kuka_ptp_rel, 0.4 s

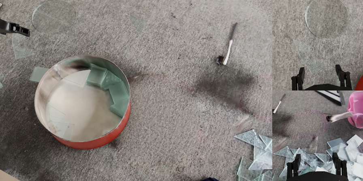R joints -5 16 23 -115 -8 55 47, 476 -321 147, 79 23 -56, 27 -96 -2, 72. L joints -20 68 11 -70 -83 68 10, 444 589 97, 41 3 -91, 31 -95 10, 72. Camera 135 10 826, 38 20 -90, 46 -89 0

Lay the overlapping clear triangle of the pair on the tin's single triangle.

L: PTP_REL {A1 -25.28, A2 -15.70, A3 20.37, A4 34.26, A5 9.46, A6 -1.61, A7 -2.57}
